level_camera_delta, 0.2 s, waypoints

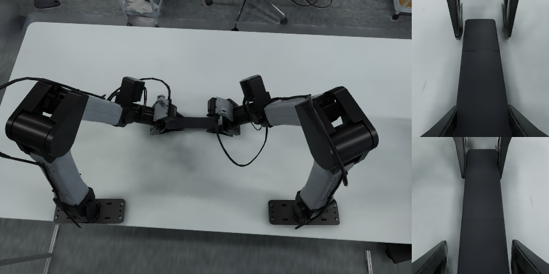R 14 796 326, -83 56 0, 0 0 100, 53. L -87 805 331, 88 48 -2, -2 -1 -100, 38. Camera 817, 0 94 33, 100 0 0

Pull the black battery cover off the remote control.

R501500502500501499499 L498506499499499502462
